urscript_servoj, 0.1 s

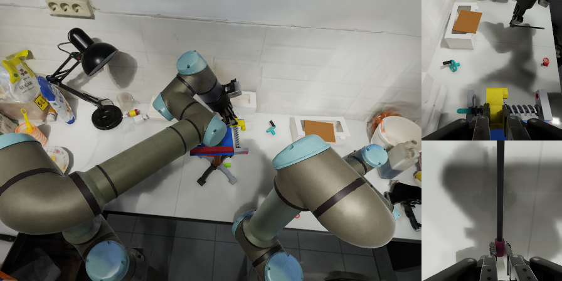R joints 34 -81 127 -146 -77 -53, 428 -557 73, 27 0 -96, 2 100 0, 12. L joints 47 -87 97 -124 -107 -141, 479 -102 337, 8 -48 -87, -99 -10 -3, 17. Camera -96 -38 1053, 56 2 -83, 6 -100 2
servoj([0.5910, -1.4160, 2.2128, -2.5432, -1.3462, -0.9289]) # right
rq_move(219) # right
servoj([0.8256, -1.5201, 1.6917, -2.1685, -1.8725, -2.4614]) # left
rq_move(206) # left

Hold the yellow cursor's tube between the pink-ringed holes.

rq_move(254) # right
servoj([0.8219, -1.5219, 1.6988, -2.1743, -1.8709, -2.4667]) # left
rq_move(255) # left
